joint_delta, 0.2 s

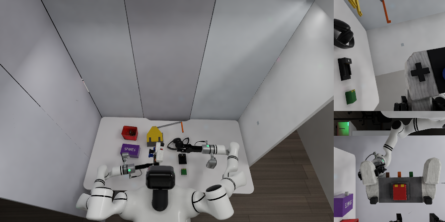R joints 28 96 -82 -36 -57 -106 -20, 320 -114 306, 5 100 0, -1 0 100, 50. L joints -3 -107 103 60 55 81 -135, 255 27 204, 17 -99 -3, -23 -7 97, 37. Camera -121 -16 1337, 57 -2 -82, -1 -100 1

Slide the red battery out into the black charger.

R500500500500500500500501 L479481493452476540521463
